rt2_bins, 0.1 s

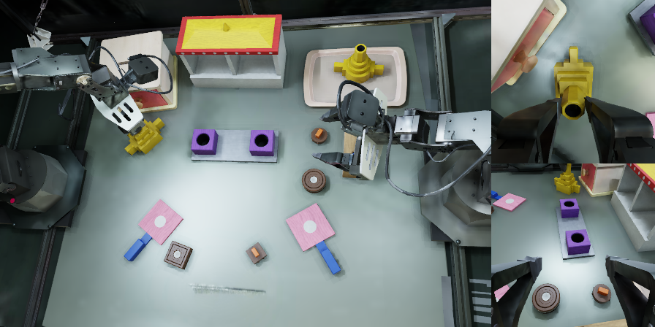R 65 -179 148, 19 86 -48, 98 -19 5, 64. L 127 235 79, 1 0 -100, -68 -74 -1, 24. Camera -241 -192 854, 33 20 -92, 7 -98 -18

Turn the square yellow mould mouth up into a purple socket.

0 126 130 139 139 129 129 0 129 127 131 127 127 128 207
